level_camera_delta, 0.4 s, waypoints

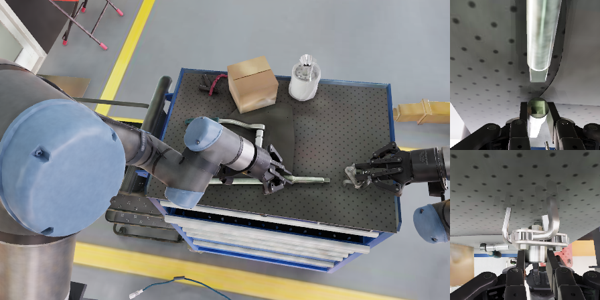R 275 747 328, -84 51 15, -17 1 -98, 23. L 96 792 336, 64 77 -3, 4 0 100, 22. Camera 816, -8 88 48, 100 9 0

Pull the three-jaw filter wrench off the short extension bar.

R500501500500500500477 L499502499500500500479
